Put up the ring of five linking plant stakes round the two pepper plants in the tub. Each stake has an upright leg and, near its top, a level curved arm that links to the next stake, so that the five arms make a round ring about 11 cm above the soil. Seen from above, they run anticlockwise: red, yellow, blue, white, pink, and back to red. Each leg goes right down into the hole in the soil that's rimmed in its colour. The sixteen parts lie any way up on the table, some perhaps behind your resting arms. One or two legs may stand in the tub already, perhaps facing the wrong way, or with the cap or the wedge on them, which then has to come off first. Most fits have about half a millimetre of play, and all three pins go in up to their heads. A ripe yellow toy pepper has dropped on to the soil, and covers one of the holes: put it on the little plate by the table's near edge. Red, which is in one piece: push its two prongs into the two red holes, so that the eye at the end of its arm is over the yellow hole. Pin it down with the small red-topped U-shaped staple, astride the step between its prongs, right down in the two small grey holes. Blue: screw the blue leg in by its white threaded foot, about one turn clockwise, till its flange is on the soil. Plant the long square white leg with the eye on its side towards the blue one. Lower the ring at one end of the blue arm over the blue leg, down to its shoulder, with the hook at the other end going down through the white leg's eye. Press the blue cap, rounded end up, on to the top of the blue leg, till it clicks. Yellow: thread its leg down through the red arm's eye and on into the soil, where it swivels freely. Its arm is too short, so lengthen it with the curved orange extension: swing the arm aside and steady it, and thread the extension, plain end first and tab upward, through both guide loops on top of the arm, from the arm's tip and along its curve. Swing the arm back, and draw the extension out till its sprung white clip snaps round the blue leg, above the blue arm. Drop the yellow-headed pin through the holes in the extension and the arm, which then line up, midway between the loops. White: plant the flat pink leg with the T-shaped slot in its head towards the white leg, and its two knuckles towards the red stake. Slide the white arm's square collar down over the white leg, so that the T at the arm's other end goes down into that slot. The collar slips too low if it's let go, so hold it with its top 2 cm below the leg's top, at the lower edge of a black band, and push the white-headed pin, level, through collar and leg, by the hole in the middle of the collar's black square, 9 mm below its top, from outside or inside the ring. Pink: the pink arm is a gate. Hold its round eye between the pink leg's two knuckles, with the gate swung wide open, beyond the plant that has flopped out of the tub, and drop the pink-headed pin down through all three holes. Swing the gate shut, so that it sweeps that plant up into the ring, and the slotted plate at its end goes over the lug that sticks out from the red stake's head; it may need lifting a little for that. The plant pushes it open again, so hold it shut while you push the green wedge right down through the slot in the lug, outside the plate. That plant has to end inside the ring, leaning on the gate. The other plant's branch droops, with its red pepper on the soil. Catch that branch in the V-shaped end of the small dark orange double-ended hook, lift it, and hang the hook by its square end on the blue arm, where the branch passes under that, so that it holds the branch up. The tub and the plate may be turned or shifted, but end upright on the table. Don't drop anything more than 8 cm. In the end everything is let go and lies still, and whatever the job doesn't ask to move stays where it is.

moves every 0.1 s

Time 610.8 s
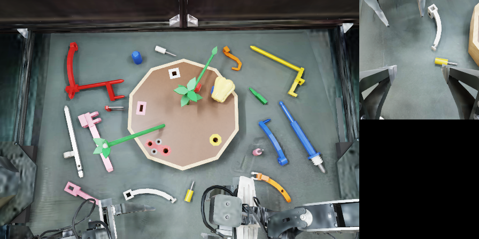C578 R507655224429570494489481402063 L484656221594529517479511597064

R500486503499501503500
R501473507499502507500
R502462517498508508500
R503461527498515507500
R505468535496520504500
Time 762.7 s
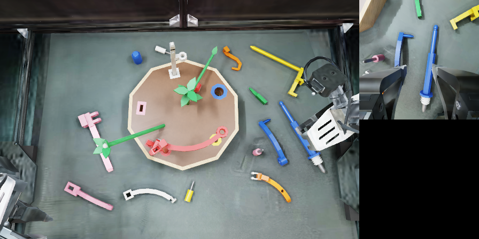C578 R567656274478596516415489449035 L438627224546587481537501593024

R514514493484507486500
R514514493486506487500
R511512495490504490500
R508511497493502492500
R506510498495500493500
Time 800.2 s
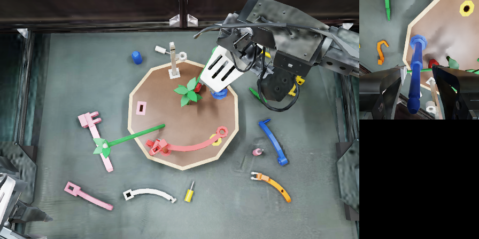C578 R520640300497600501568501573035 L438627224546587481537501593024

R503505497
R502503497
R501502498
R501501498
R501501498
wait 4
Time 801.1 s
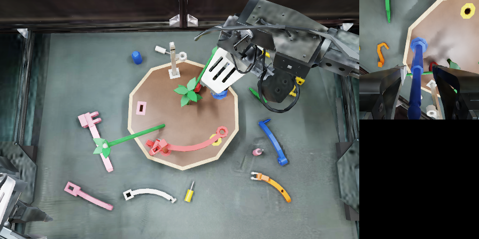C578 R521642300498600500568501573035 L438627224546587481537501593024

hold
hold
R500499500500500500464
R500499500500500500464
R499499499500500500478
R500499500500500500485
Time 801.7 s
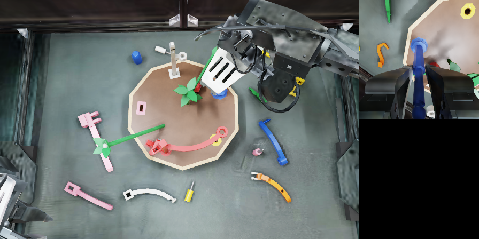C578 R521642300498600500568501573015 L438627224546587481537501593024

R499499500500500501485
R499499500500500501485
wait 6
R500499500500520500490
R500500500500540500490
R500500499500551500490
R500500499500553500490
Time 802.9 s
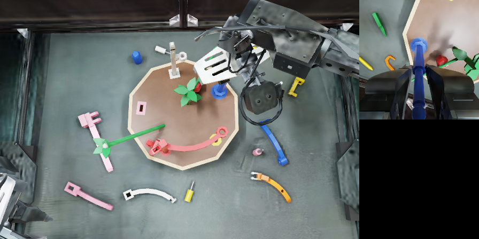C578 R521642300498600501595502532015 L438627224546587481537501593024

R499500499500553500490
R498500499500553500490
R497501499500553500490
R496501499500553500490
R496501500500553500490
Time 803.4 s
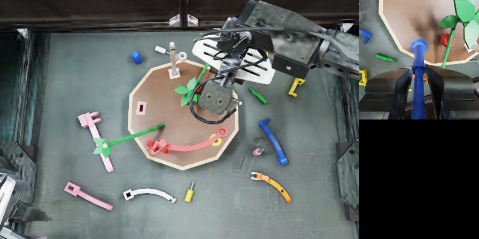C578 R522642299498600501586502448015 L438627224546587481537501593024

R495499501500553500490
R495500501500554500490
R495500501500554500490
R495500502501554501490
R495500502501554501490
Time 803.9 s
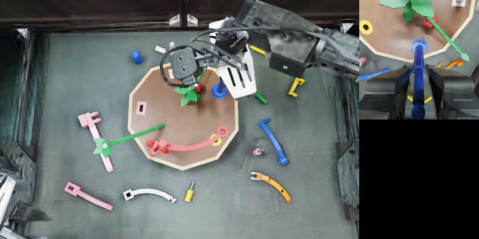C578 R522643298499600500516500401015 L438627224546587481537501593024

R495500503501554501490
R495500502500554501490
R495500503500553501490
R495500504500554501490
R495499504501554501490
